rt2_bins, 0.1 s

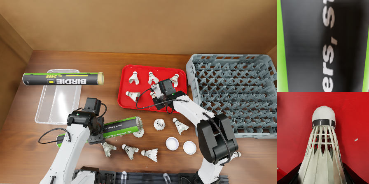R 405 -63 33, 30 21 -93, 53 -85 -1, 41. L 200 228 123, -1 -5 -100, 98 18 -2, 67. Camera 75 54 891, 41 0 -91, 3 -100 1

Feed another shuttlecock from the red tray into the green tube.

0 123 129 137 126 130 137 154 128 128 128 128 128 128 184
